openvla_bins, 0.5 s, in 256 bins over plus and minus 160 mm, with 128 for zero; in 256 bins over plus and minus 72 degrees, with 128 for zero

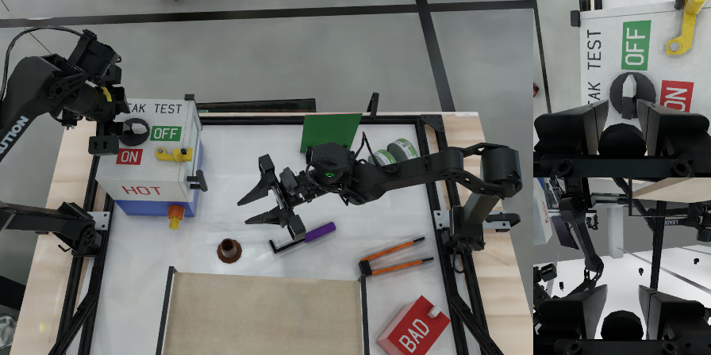R -40 66 820, -92 36 -17, 40 82 -41, 36. L -303 -125 898, 22 13 97, 1 99 -13, 30. Camera 1034, -1 -43 -90

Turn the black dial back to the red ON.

128 128 128 128 128 128 115 128 130 134 125 127 129 92
